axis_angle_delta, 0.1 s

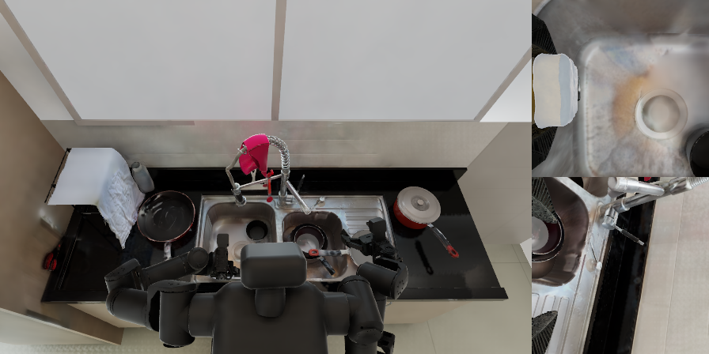R 379 -345 418, 79 20 -57, 26 -96 3, 95. L 265 167 153, 10 0 -100, 0 -100 0, 65. Camera -161 25 1569, 56 -2 -83, -2 -100 2

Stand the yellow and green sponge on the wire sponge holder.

left position: -0.1 -0.1 -0.2; rotation: 0.08 1.00 -0.03 1.0; gripper: 6.1
